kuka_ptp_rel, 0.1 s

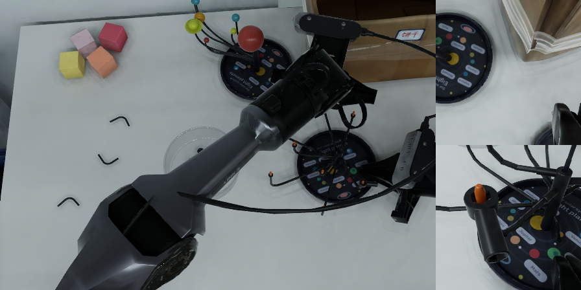R joints -6 130 -48 -83 -58 13, 355 -159 16, 31 79 -52, 93 -36 0, 0. L joints -45 145 -135 17 60 -36, 457 -92 106, 45 -12 -89, -27 -96 -1, 9. Camera 20 -23 884, 40 11 -91, 2 -99 -11

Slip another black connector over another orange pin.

L: PTP_REL {A1 -0.06, A2 0.14, A3 0.21, A4 0.08, A5 -0.30, A6 -0.20}
L: GRIP(0.0)
